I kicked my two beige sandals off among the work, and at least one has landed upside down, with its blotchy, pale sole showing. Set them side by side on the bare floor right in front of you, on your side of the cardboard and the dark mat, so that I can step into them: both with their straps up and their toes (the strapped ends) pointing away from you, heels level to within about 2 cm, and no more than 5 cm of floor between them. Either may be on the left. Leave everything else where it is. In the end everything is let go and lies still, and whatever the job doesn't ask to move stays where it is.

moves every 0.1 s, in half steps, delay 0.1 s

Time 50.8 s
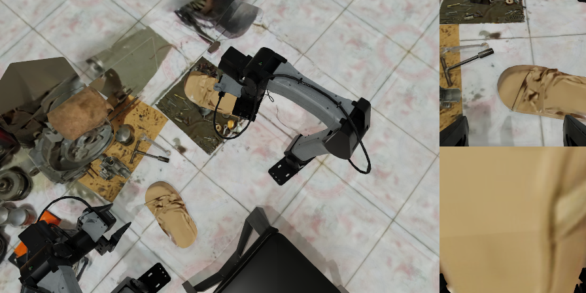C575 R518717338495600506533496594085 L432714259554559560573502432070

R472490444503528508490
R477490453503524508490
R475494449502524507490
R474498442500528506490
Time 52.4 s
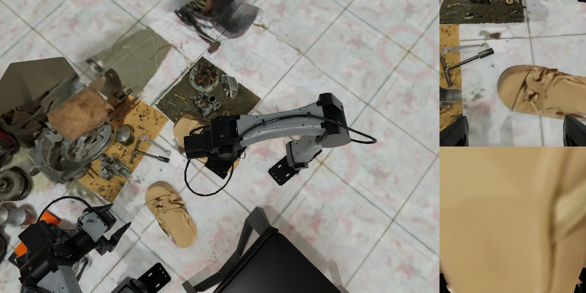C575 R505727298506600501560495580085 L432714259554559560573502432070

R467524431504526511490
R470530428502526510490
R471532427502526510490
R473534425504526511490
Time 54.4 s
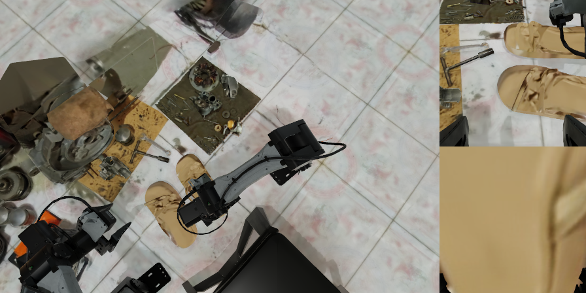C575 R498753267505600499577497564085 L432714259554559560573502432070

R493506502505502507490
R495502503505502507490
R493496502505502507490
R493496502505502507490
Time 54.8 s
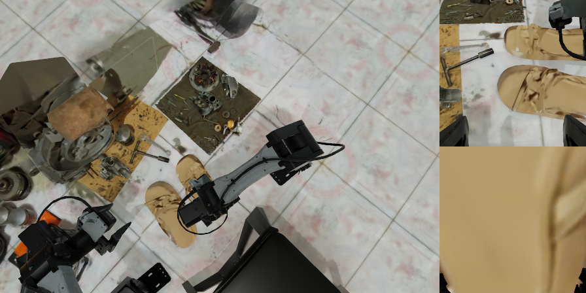C575 R498754267505600499577497564085 L432714259554559560573502432070

R495496503505502507490
R495496503505502507490
R495496503505502507490
R495496503505502507490
R497494503505502507490
R497494503506502505490
R497494503506502505490
R496494505506502505490
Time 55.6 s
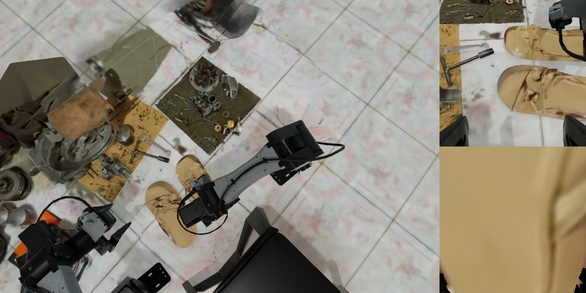C575 R498755267504600499578497563085 L432714259554559560573502432070

R496494505506500505490
R496494505506500505490
R495496503506500505490
R494498500506500505490
R493502499506500505490
R493506496506500505490
R491506495503500505490
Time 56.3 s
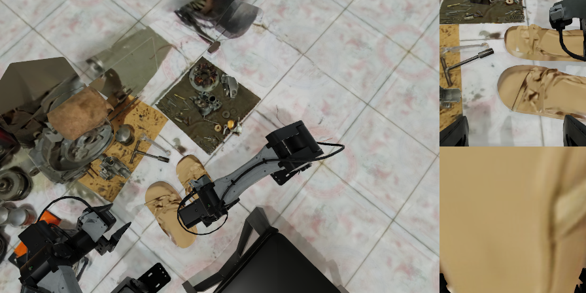C575 R498755267504600500578497563085 L432714259554559560573502432070

R491506495
R491504495
R493504496
R493502496502500504515
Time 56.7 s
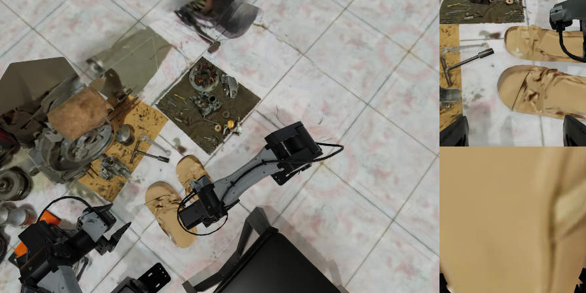C575 R498756267504600501578497562085 L432714259554559560573502432070

R493502496502500504515
R493502496502498504512
R494500498
R496498499
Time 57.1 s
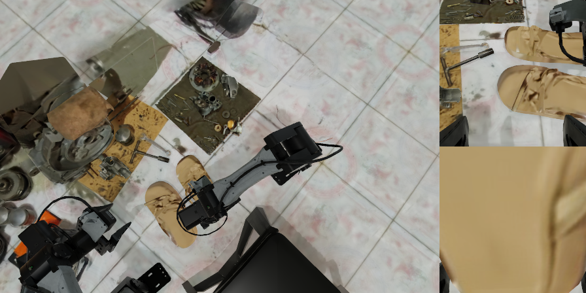C575 R497756266503600500578497562098 L432714259554559560573502432070

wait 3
R498488499
R498480499
R497448500
R497416503
R505380515
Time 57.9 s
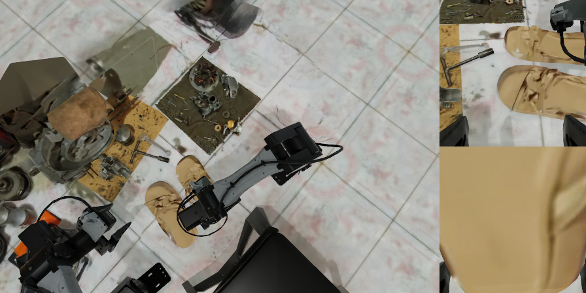C575 R497753266504600501578497563098 L432714259554559560573502432070

R520358531
R542354553
R554362566
R552396565505500497500
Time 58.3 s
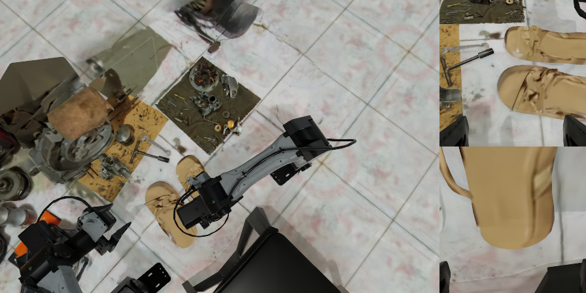C575 R499733269500600499577501563098 L432714259554559560573502432070

R545422555505500497500
R529452536505498497500
R519470524
R508476518
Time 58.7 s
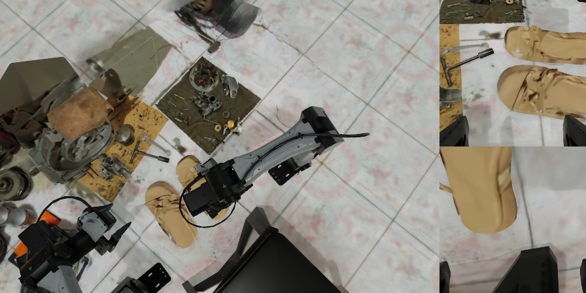C575 R505726274504600500577497563098 L432714259554559560573502432070

R502478513
R499478513500500506500
R498478511500500506500
R498478511500500506500
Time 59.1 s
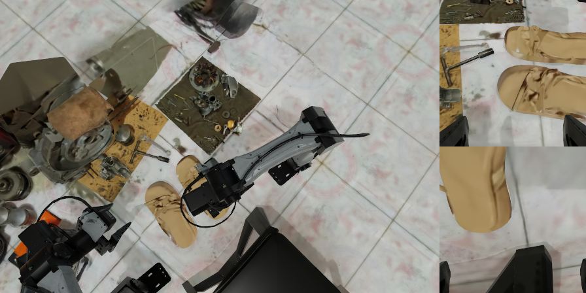C575 R505726274505600501577496564098 L432714259554559560573502432070

R498478511500502506500
R496478510501502508500
R496478510501502508500
R496478510499502507500
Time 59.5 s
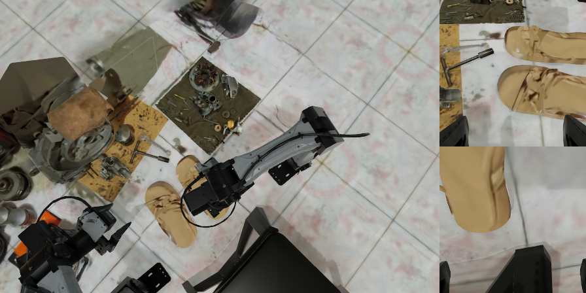C575 R505726274505600501577495564098 L432714259554559560573502432070

R496478510499502507500
R496478510501502508500
R498478509501500508500
R496478510501500508500
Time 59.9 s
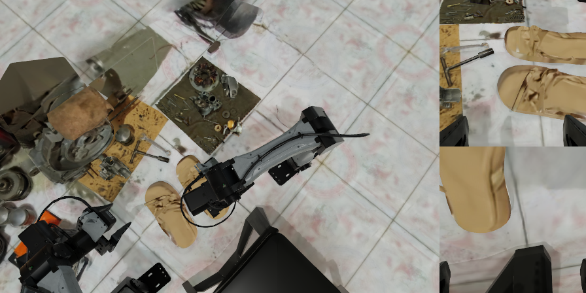C575 R505726274505600501577495564098 L432714259554559560573502432070

R496478510499500507500
R496478510499502507500
R496478510501502508500
R498478509501502508500
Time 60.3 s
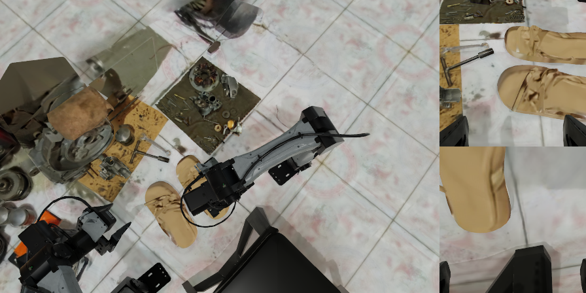C575 R505726274505600501577495564098 L432714259554559560573502432070

R498478509499502507500
R498478509499502507500
R498478509501502508500
R496478510501500508500
R498478509499500507500
done
